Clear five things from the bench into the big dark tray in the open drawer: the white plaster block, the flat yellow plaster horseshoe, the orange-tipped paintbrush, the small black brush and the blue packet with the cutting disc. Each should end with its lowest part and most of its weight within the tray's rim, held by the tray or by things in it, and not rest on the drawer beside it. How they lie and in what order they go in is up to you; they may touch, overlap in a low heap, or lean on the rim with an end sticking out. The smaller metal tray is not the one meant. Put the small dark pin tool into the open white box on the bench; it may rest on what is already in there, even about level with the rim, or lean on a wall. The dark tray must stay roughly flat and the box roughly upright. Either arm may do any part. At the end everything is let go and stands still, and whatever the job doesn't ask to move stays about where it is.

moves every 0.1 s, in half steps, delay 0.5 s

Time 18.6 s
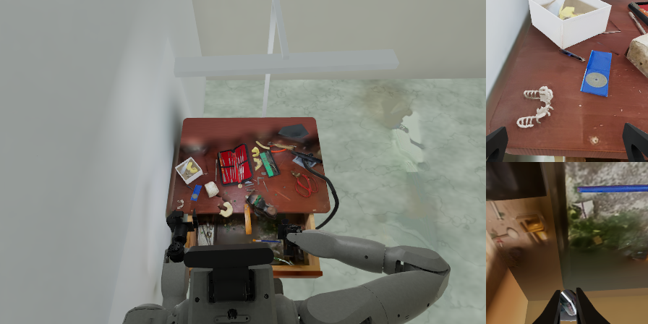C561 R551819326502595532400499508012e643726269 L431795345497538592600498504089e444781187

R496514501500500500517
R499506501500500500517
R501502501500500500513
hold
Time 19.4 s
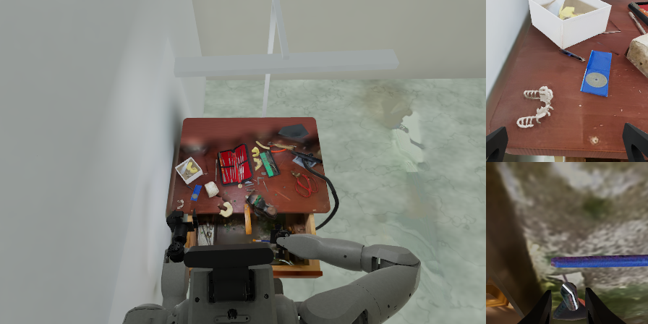C561 R546842326503595531400500509026e634740273 L431795345497538592600498504089e444781187

R476424485497498503500
R470392482
R457370492499498504525
R448368491496498507525
R438374495492498509513e489500523
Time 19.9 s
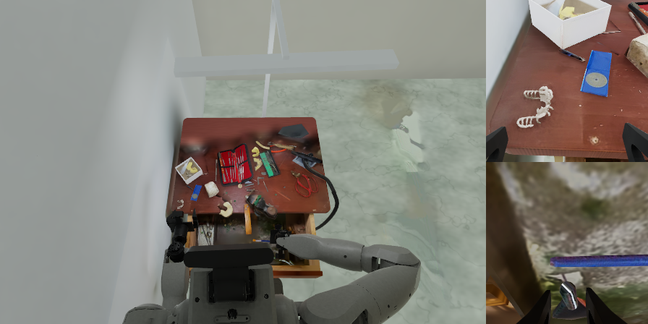C561 R545840325503595530400500508027e634740273 L431795345497538592600498504089e444781187

R428378502492498509500e476512536
R414392508489498509500
R405404505486498509500
R397412528490498510500
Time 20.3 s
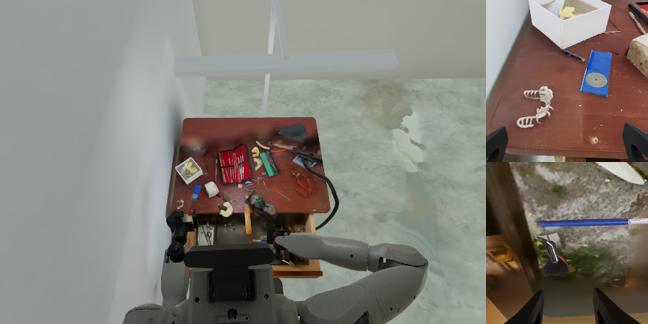C561 R539820321501596527400499509044e636736274 L431795345497538592600498504089e444781187

R394418542492498511500
R392438545489500509500
R392450551489502506500
R386464553489502506500e399490603
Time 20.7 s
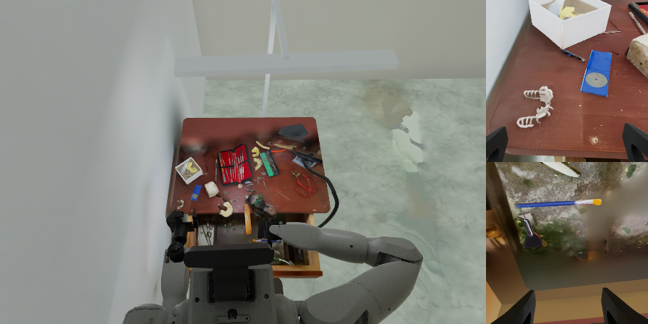C561 R526798321498598517401496510051e631737282 L431795345497538592600498504089e444781187

R380470559487504507500e395476604
R376474575489504503500e385470603
R372478585492506503500e376474594
R366490582493506501500e369474585
